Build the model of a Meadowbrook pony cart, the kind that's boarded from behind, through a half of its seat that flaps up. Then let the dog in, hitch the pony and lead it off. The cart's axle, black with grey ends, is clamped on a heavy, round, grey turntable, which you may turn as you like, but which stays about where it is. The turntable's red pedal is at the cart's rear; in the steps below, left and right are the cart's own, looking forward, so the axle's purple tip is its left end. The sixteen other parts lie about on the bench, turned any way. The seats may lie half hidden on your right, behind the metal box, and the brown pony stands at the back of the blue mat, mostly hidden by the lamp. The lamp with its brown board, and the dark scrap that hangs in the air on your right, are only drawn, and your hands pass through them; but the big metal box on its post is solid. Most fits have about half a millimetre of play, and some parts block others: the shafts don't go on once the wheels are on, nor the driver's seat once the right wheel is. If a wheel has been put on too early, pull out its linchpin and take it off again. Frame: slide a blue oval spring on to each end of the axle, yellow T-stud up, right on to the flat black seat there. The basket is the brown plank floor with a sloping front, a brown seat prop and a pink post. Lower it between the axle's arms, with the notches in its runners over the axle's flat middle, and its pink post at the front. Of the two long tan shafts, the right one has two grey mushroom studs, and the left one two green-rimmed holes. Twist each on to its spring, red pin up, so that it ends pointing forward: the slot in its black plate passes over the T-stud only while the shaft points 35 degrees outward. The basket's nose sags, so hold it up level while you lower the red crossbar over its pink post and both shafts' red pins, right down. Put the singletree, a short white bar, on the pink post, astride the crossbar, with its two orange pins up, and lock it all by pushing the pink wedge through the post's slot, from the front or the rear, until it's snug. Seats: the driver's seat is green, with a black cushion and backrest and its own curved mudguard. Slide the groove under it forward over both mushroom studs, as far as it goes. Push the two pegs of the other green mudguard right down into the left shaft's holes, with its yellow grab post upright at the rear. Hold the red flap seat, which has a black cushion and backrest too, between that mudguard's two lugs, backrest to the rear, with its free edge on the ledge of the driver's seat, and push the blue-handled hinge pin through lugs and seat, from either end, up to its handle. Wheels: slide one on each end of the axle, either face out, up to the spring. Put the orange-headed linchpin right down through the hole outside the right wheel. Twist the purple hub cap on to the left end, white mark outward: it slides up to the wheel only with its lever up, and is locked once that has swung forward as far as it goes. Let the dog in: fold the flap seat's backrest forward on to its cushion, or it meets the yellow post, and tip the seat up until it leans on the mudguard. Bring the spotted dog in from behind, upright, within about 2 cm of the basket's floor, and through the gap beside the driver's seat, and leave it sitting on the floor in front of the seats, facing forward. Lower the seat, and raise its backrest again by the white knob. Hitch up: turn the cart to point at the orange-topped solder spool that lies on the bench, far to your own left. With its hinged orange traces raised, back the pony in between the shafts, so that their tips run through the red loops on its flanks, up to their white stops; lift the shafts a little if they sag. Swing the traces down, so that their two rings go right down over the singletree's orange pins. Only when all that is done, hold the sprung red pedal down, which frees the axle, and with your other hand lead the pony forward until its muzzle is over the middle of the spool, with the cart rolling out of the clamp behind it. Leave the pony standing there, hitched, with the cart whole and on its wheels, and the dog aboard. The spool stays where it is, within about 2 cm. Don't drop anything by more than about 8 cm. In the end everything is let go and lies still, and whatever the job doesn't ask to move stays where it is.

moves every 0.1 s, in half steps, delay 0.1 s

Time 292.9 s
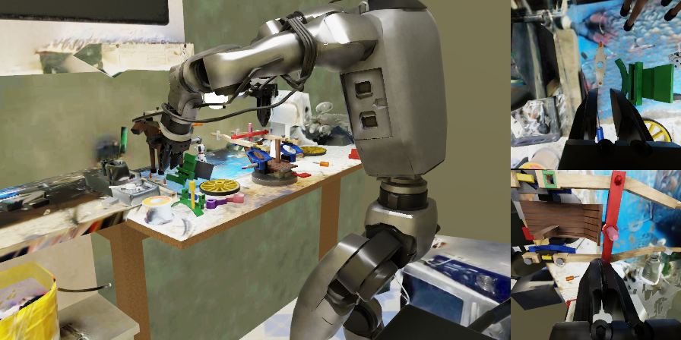C517 R507548499501600496436504577000e544486503 L454565462468588536575500567015e491508414

R493492515505502505500
R490490516507504506500
R490490516507504506500
R490490518507504506500
R490490518507504506500
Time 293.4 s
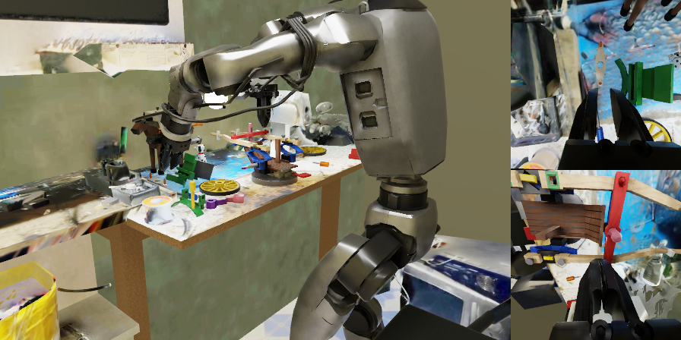C517 R508548499502600495435505576000e544486503 L454565462468588536575500567015e491508414

R490490516507504506500
R490490516507504506500
R490490516507504506500
R490490516507504508500
R490488516507504508500
R490488518507504508500
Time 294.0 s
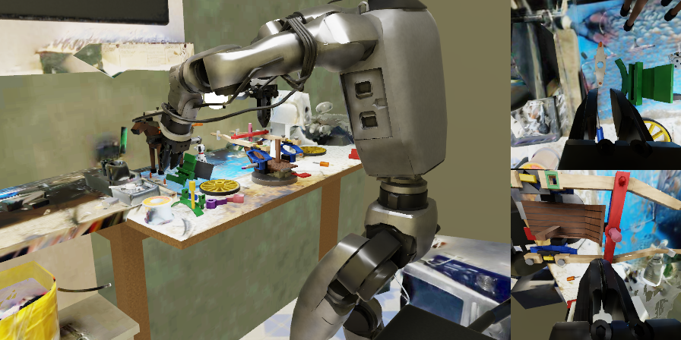C517 R508548499502600495435505576000e544486503 L454565462468588536575500567015e491508414

R490490516505504505500
R486484526509506508500
R482478535512508511500
R483480531512506511500
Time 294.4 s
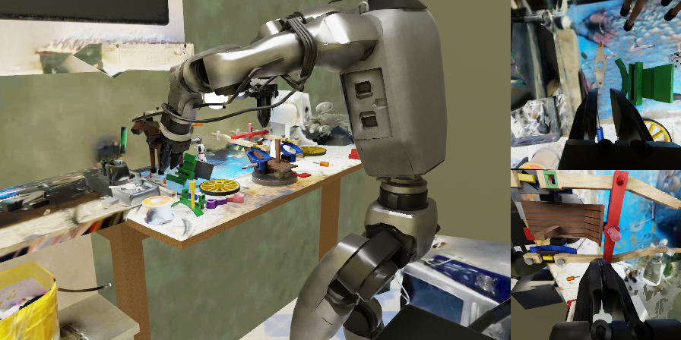C517 R507548499502600496436504577000e544486503 L454565462468588536575500567015e491508414

R485482530510506510500
R489488522509504508500
R490490516507504506500
R491492512505502505500
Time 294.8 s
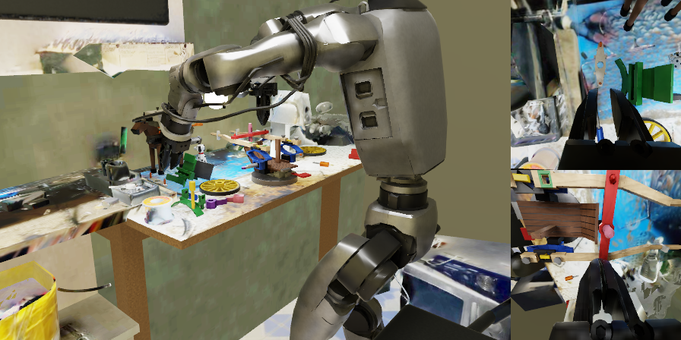C517 R507547500501600496437503577000e544485503 L454565462468588536575500567015e491508414

R494494511505502505500
R496494511505502503500
R496494509
R494492511505502505500
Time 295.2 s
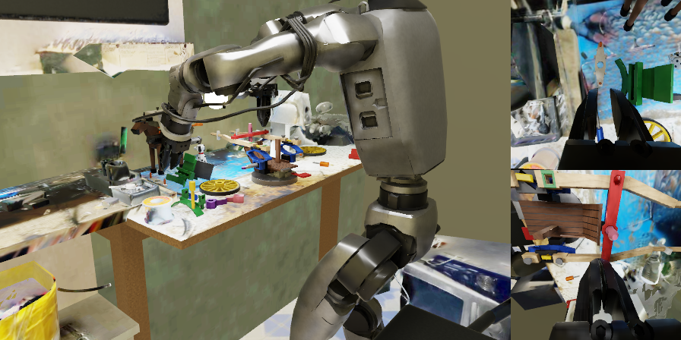C517 R507548499501600496436504577000e544486503 L454565462468588536575500567015e491508414

R491492512505502505500
R491492514505502505500
R490490516505504505500
R490490516505504505500
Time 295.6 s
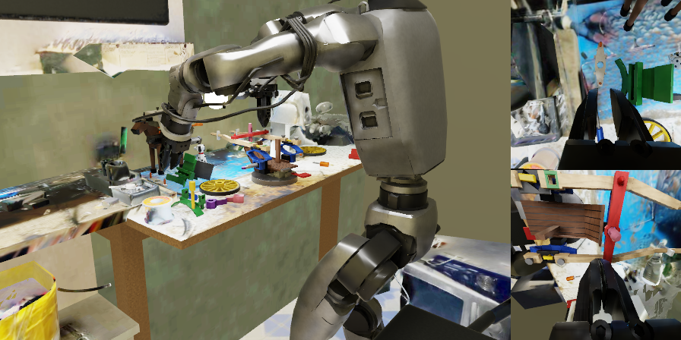C517 R508548499502600495435505576000e544486503 L454565462468588536575500567015e491508414

R490490516507504508500
R490490516507504508500
R490490516507504506500
R490490516507504506500
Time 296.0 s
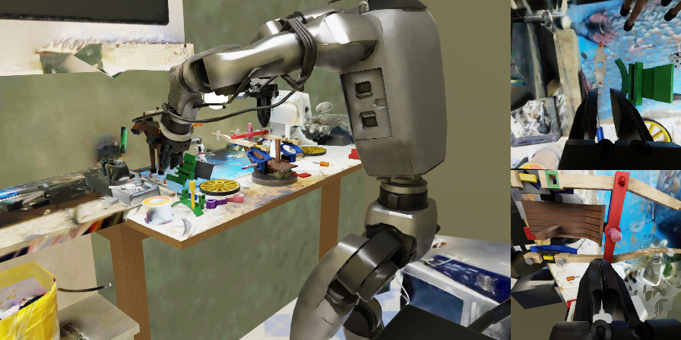C517 R508548499502600495435505576000e544486503 L454565462468588536575500567015e491508414

R490490518507504506500
R492490519507504506500
R492490519507504506500
R492490519507504508500
R492490517507504508500
R490490516507504506500
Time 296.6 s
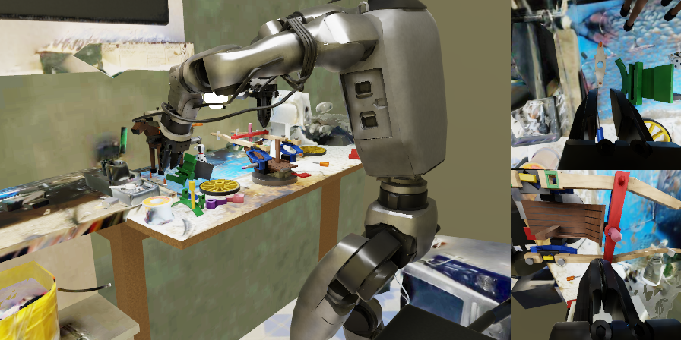C517 R508548499502600496435504576000e544486503 L454565462468588536575500567015e491508414

R491490514505504505500
R490490518505504505500
R490488518507504506500
R489488520507504508500
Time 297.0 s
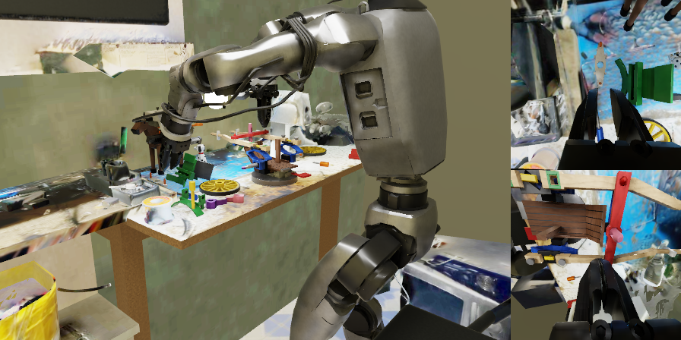C517 R508548499503600495435506576000e544486503 L454565462468588536575500567015e491508414

R490488518507504508500
R490488518507504508500
R488488516507504508500
R490488516507504508500
